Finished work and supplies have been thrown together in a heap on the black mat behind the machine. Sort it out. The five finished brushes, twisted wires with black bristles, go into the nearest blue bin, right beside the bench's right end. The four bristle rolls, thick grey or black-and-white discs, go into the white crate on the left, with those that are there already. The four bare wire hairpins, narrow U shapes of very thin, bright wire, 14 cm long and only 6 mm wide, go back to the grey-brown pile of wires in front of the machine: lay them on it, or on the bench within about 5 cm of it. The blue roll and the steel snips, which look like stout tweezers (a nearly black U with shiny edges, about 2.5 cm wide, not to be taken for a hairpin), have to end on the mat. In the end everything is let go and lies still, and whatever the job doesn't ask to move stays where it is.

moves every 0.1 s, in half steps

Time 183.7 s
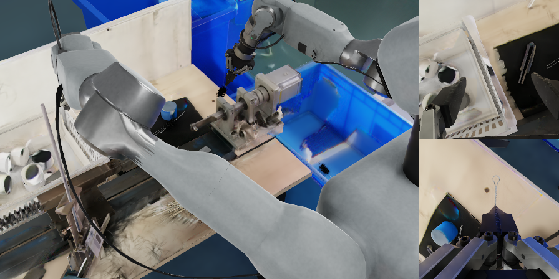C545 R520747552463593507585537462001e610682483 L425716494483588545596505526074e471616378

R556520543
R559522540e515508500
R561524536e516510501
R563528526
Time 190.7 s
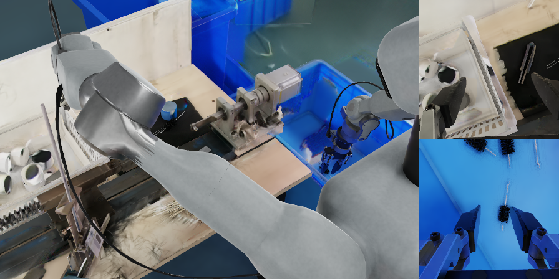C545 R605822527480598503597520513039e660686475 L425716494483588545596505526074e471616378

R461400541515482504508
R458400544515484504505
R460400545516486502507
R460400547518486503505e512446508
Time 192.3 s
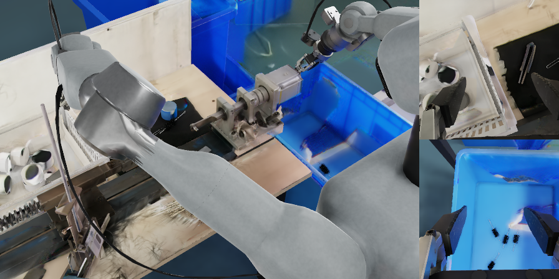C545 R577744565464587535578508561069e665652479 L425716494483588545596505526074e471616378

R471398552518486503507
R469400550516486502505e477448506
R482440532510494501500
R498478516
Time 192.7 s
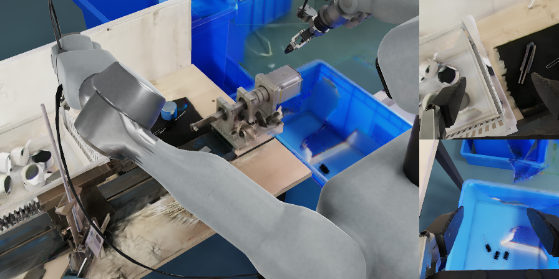C545 R572729573460583539574504568074e662645480 L425716494483588545596505526074e471616378

R506502502
hold
hold
R489496503502500501500e496500501
R453484512507500506500e483504508
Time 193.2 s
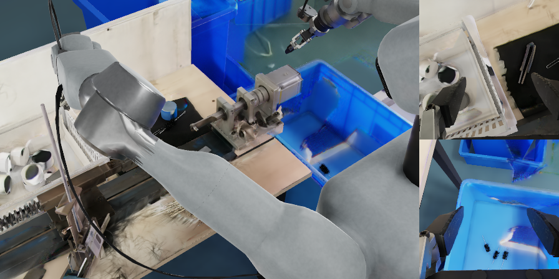C545 R571728574460582541574503567074e661645480 L425716494483588545596505526074e471616378

R399466519514502516500e462510516
R354454517516504523500e443518523
R323450508514508531500e428528527
R302448496512514539500e413538527
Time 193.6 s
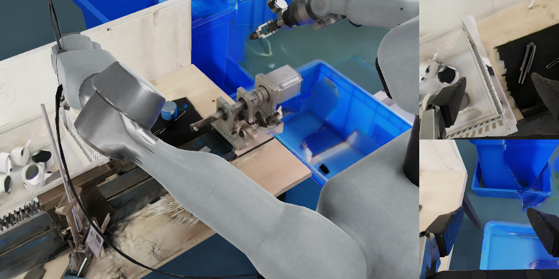C545 R540718578448567553577510563074e649650485 L425716494483588545596505526074e471616378

R302456479505520541500e404550525
R308472458492528543500e397564519
R326496438479536546500e393574509
R353530419465540542500e394582499
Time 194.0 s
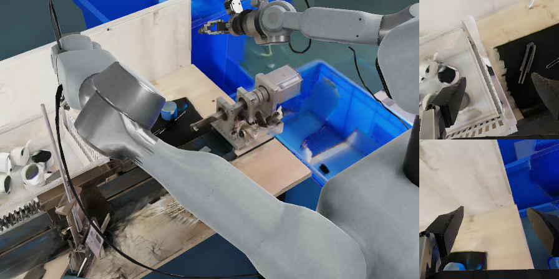C545 R502713569443554562582540541074e627662488 L425716494483588545596505526074e471616378

R382564396452544536500e399588488
R406590376442546529500e405590477
R425608354434540521500e414588467
R443612341432536514500e425582462
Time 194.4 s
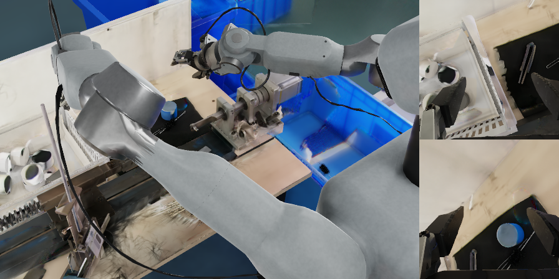C545 R484731542451569553578562491074e608679483 L425716494483588545596505526074e471616378

R458602340433532508500e438572462
R468584350441524504500e450560463
R479558382456518502500e464544471
R489534428473510501500e480526482
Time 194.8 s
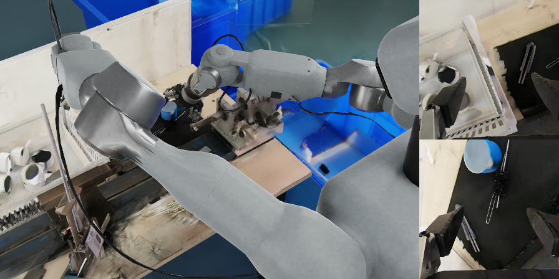C545 R478746514456584531572554456074e599690477 L425716494483588545596505526074e471616378

R496514472489502501500e492510492
R501502496
hold
hold
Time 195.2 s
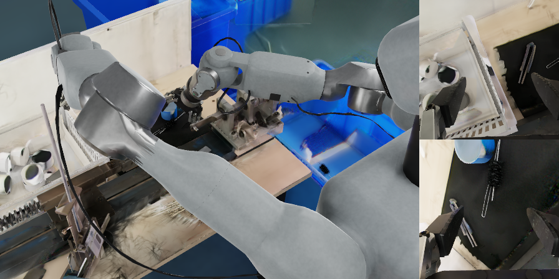C545 R478747512456585529572553455074e598691476 L425716494483588545596505526074e471616378

hold
R490514506499502498460
R480530511497502495460
R476536512500502494460
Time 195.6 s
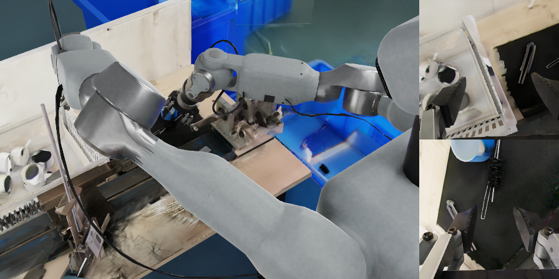C545 R475751513458586528572551453039e594691474 L425716494483588545596505526074e471616378

R479534517500502494475
R481534515499502496487
R485530517501502498495
R490528512
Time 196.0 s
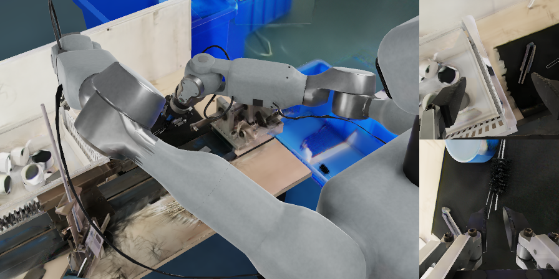C545 R471757516460587528573549453021e588691471 L425716494483588545596505526074e471616378

R492524508
R494522507
R495518505
R495516505
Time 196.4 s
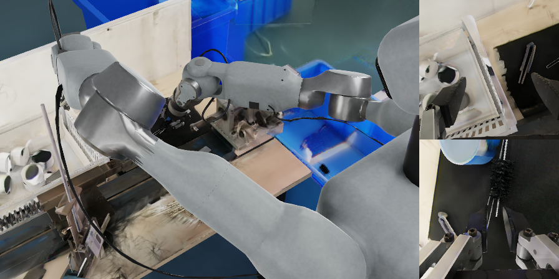C545 R470761517460587529573549452021e585691470 L425716494483588545596505526074e471616378

R496512501
R498512499500500500479
R500514500500500500479
R500514500500498500489
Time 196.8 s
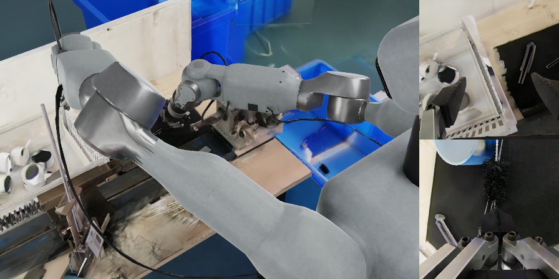C545 R470763517460587528573549452000e585692469 L425716494483588545596505526074e471616378

R498510499
R500504500
hold
hold
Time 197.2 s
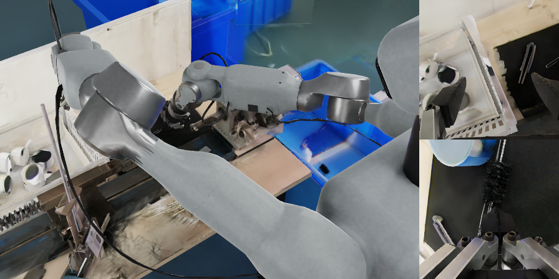C545 R470763518460587528573549452000e585692469 L425716494483588545596505526074e471616378

hold
hold
R499484498
R499466498
R501446504
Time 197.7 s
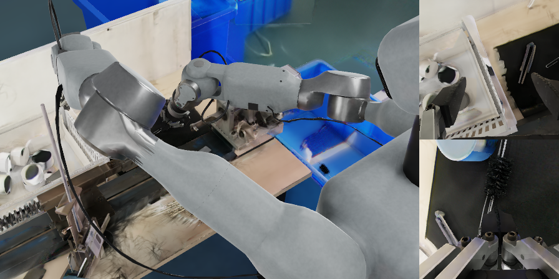C545 R470760517460587528574549453000e585691470 L425716494483588545596505526074e471616378

R502432509
R513422514
R521418521
R530416527
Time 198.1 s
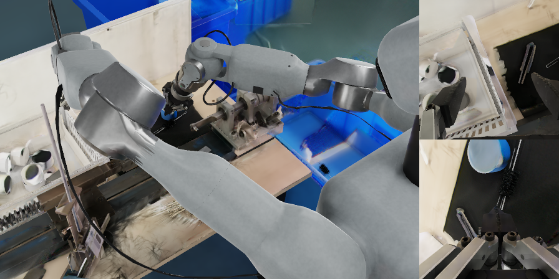C545 R474746519460587528574549453000e589686474 L425716494483588545596505526074e471616378

R532416526
R518446516
R504478507
hold
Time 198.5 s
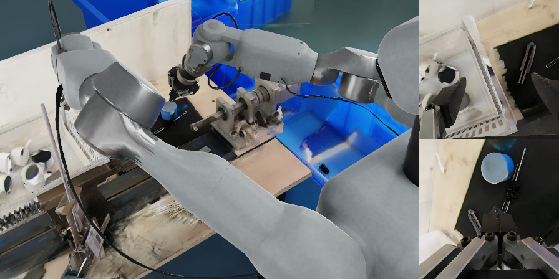C545 R477737522460587529573549453000e592682477 L425716494483588545596505526074e471616378

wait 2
R510516509497504497520
R521534522493506496520
R527544530491506495516
R527546530493508496505
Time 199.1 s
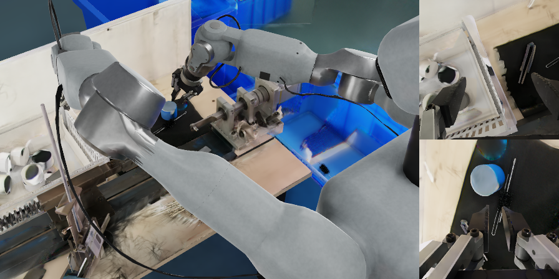C545 R481743527463589526573545449019e592683477 L425716494483588545596505526074e471616378

R525544530493508496500
R523544527491506495500
R525544530491508495500
R525542530493508496500e485514487
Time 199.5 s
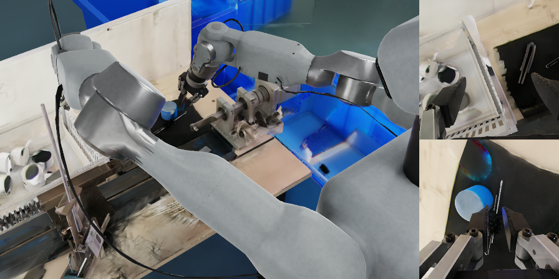C545 R485752532467592523572540443019e590684475 L425716494483588545596505526074e471616378

R515526519496506499500e489514488
R502530507
R493532504
R493532504
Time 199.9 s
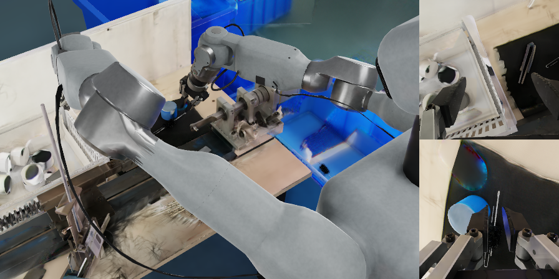C545 R485757534467592522571539441019e587686473 L425716494483588545596505526074e471616378

R496528505
R498522506
R499518504
R499516504
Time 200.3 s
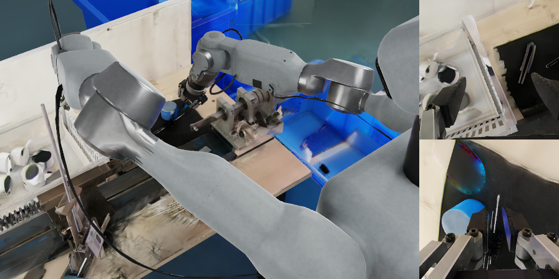C545 R484761535467592522571539441019e585686472 L425716494483588545596505526074e471616378

R501516504
R501518502
R499514502
R500510500501500498480
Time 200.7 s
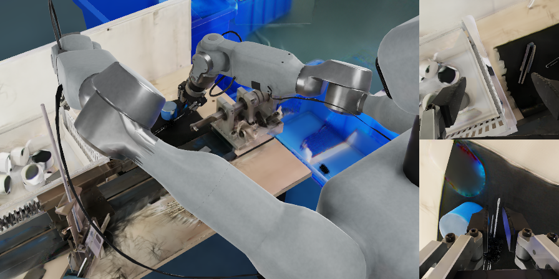C545 R484763535467592522571539441015e583686471 L425716494483588545596505526074e471616378

R502510499499500498480
R502508501498500499489
R502504501
R504504501
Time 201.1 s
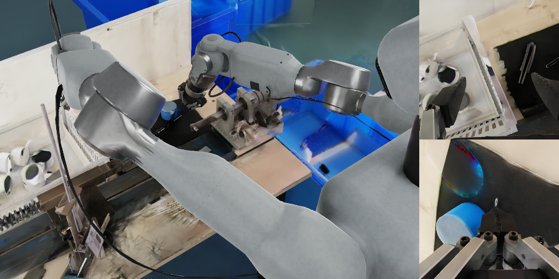C545 R484764535467592521571539441002e583686471 L425716494483588545596505526074e471616378

R502504501
R502504501
R504504501
R502502501
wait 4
R502486501
R502468501
R501444502
R495424505
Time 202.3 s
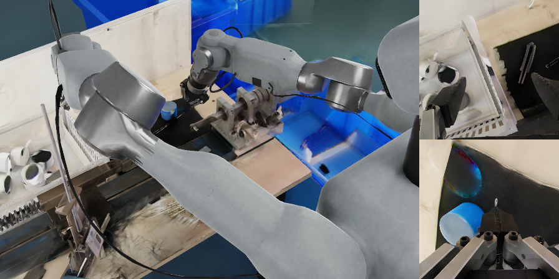C545 R486759535469593521571537440002e585684472 L425716494483588545596505526074e471616378

R503410513
R514406518
R524404525
R524404525
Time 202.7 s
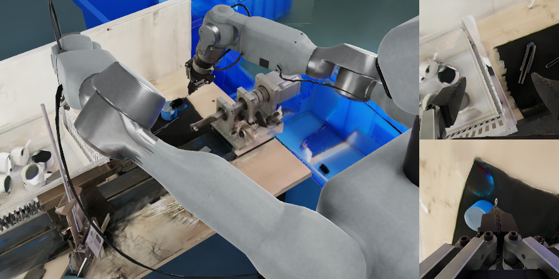C545 R491743539469593521571537440002e590680477 L425716494483588545596505526074e471616378

R510438515
R496470505
R493490496
R493492496
R493492496
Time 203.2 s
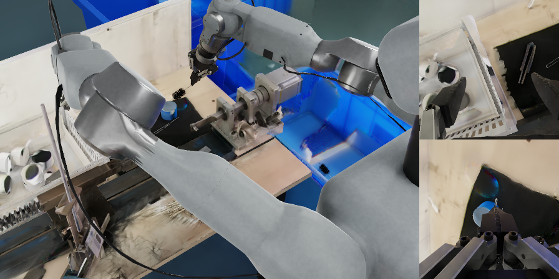C545 R492738540468592521571538440002e591677478 L425716494483588545596505526074e471616378

R495492496
R496494499
R498496499
hold
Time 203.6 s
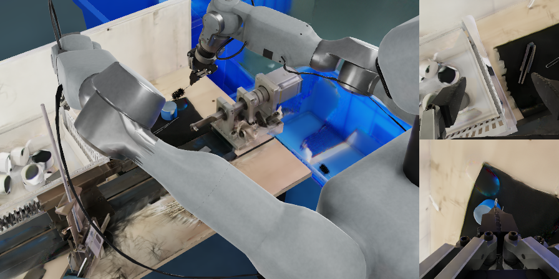C545 R492737540468592521571538441002e592677479 L425716494483588545596505526074e471616378

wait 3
R525506515
R550510531
R566520539
R564526533
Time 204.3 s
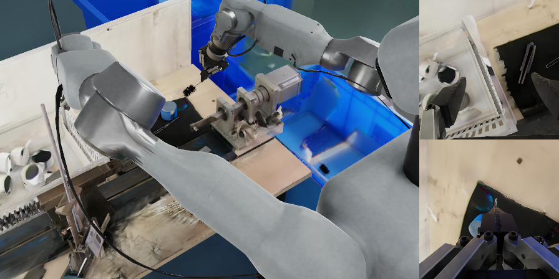C545 R501739546468592521571538441002e599679481 L425716494483588545596505526074e471616378

R556526528
R558526531
R560524531
R562524532
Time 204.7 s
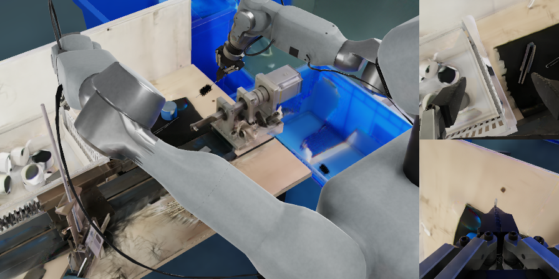C545 R513744552468592521571538441002e608682482 L425716494483588545596505526074e471616378

R562522532e537524500
R560522530e536524498
R561522526500498500499
R565522529501494498499
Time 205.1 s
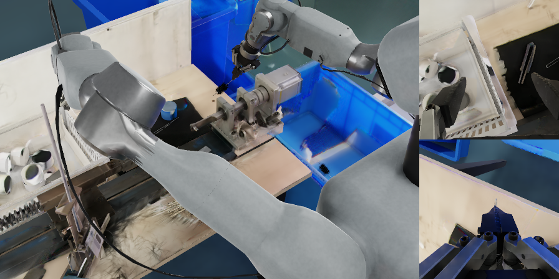C545 R525747558468592521572538442002e615685483 L425716494483588545596505526074e471616378

R565520529499492498499
R565522529499494498499
R569524528499494498499
R570526524499494498499
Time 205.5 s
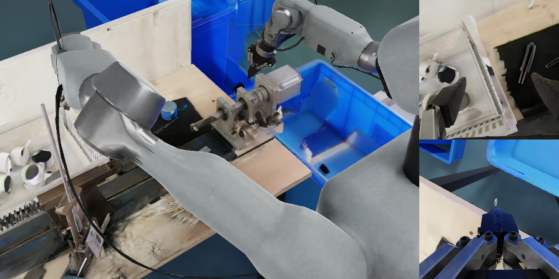C545 R538751563468593519576537447002e622685483 L425716494483588545596505526074e471616378

R571526522499494498499
R570528518499494496499
R569532513499494496499e531518494
R568534509499494498499e531520492
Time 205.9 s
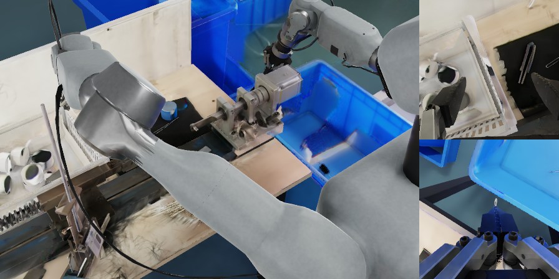C545 R551756566469594516580535451002e628686483 L425716494483588545596505526074e471616378

R568538503499494498499
R570540503499494498499
R563542497499492498499
R562544493499492498499
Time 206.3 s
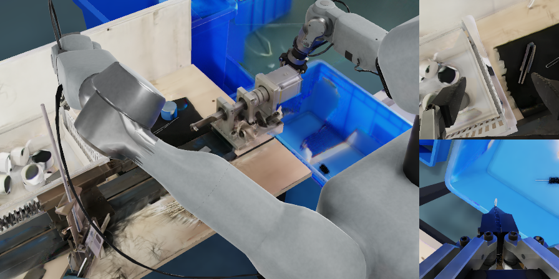C545 R564764567470594514583534455002e636689481 L425716494483588545596505526074e471616378

R560546488499494496499
R557548483499492496499
R552550479499490498499
R555552480499492496499
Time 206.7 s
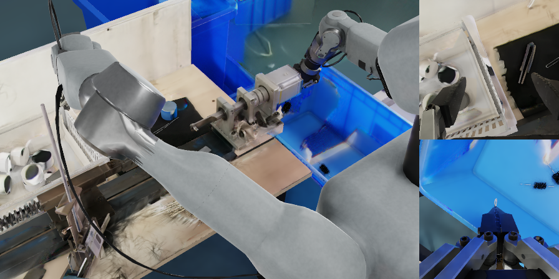C545 R575773564470595512586532460002e643692479 L425716494483588545596505526074e471616378

R552554477499492496499
R549556474499492496499
R549556472499492496499
R546556471499492496499
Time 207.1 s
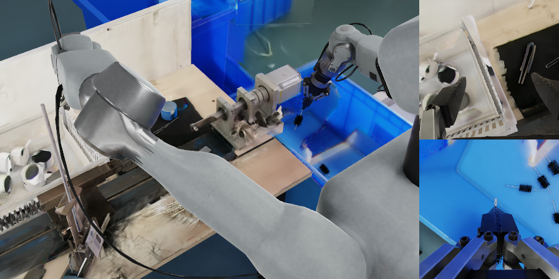C545 R584783559472595510589530465002e650694476 L425716494483588545596505526074e471616378

R544558469499492496499
R542558468499492498499
R543558466499492498499
R543558466499492496499e524494494
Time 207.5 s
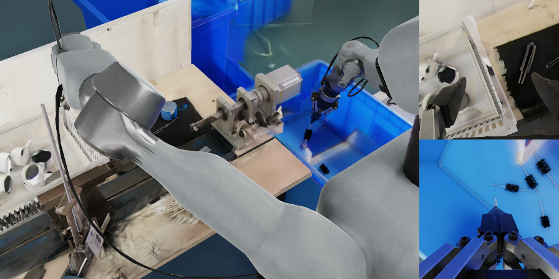C545 R592794553472596508591529470001e655696473 L425716494483588545596505526074e471616378

R541560466497492495499e519490497
R542560468498492493499
R540558470499492496499
R541562464499492496499
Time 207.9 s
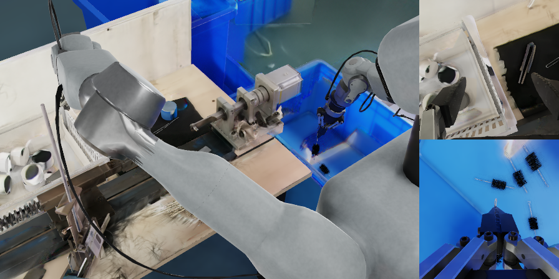C545 R598805547474596506593527475001e658696472 L425716494483588545596505526074e471616378

R541562464497492495499
R537560465497492495499e507498498
R537560465499492496499e504496501
R538560467499492496499
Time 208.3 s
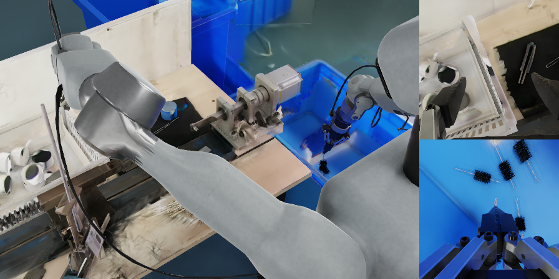C545 R604817540476597504595525481001e659697471 L425716494483588545596505526074e471616378

R540560470499492496499
R538564463497492495499
R530564461497492495499
R531564463499492496499e487508501
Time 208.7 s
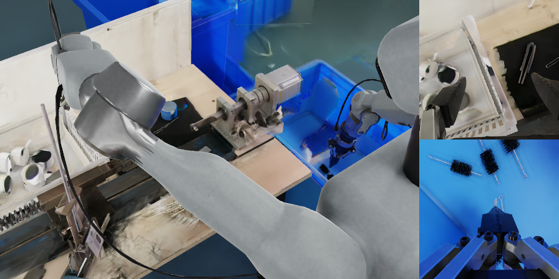C545 R610829534477597502596523486001e658700469 L425716494483588545596505526074e471616378

R531564463499494496499e485508502
R536562467498492493499
R519536483
R520534481
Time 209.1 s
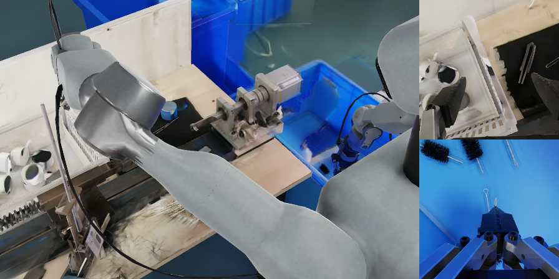C545 R614838529479598501597521490001e655703469 L425716494483588545596505526074e471616378

R518538482500498500499
R520544474499496498499
R516526486e486502504
R512520493e486498506
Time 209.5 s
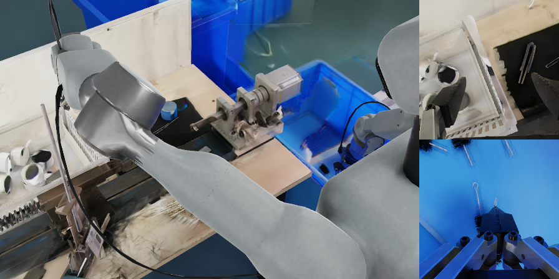C545 R616845525480598500598520491001e652705468 L425716494483588545596505526074e471616378

R511520497
R508520494
R508518494
R512518493
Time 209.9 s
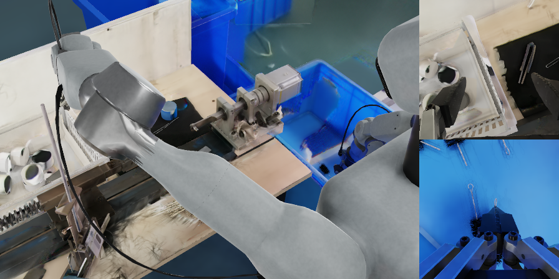C545 R617848524480598500598520491002e650707468 L425716494483588545596505526074e471616378

R510516493
R510516493
R508516494
R507512496e491500504
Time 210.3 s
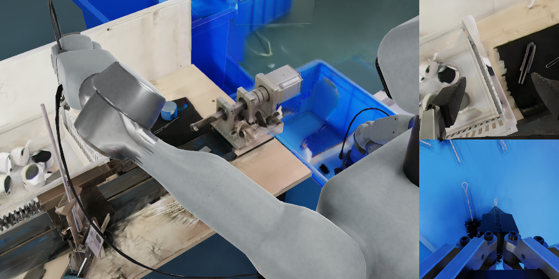C545 R617851523480598500598520491002e648708468 L425716494483588545596505526074e471616378

R507506498e494494507
R506500502
hold
hold
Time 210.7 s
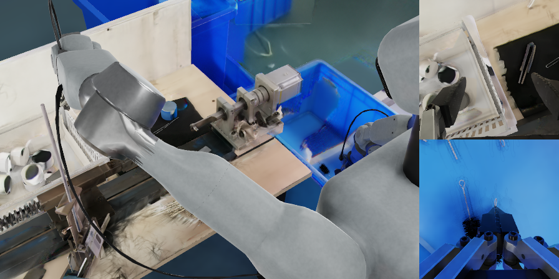C545 R618851523480598500598520492002e647708468 L425716494483588545596505526074e471616378

R503500503
R503500503
hold
hold
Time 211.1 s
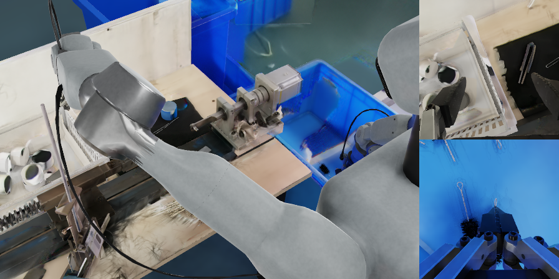C545 R618851523480598500598519491002e647708468 L425716494483588545596505526074e471616378

hold
R498498499500500500535
R498498499500500500535
R500492500500500500527
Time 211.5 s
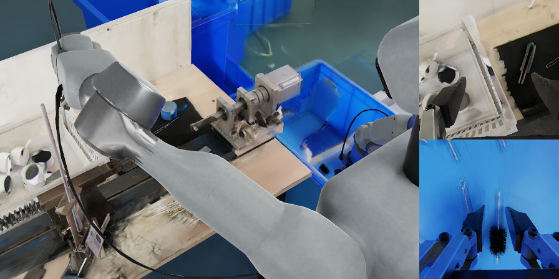C545 R618851523480598500598520492030e649707469 L425716494483588545596505526074e471616378

R504484501500500500509
R499442504
R495402503
R473386515505494504500e572406525
